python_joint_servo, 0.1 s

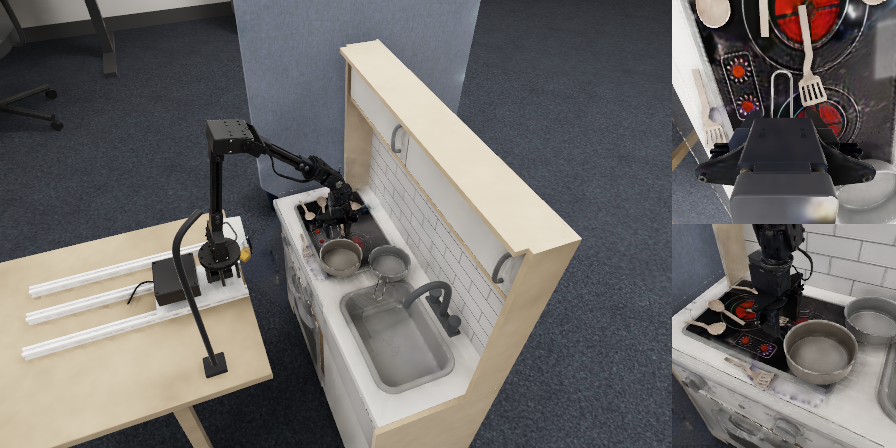R joints 4 10 31 1 47 -78, 284 18 38, 2 -1 -100, 99 -16 2, 42. Camera 11 -735 864, 24 67 -71, 94 -34 0
arm.servo_j([0.061, 0.176, 0.540, 0.024, 0.826, -1.360])
arm.gripper.move(0.042)

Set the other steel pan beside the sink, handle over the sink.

arm.servo_j([0.058, 0.196, 0.547, 0.041, 0.803, -1.375])
arm.gripper.move(0.043)
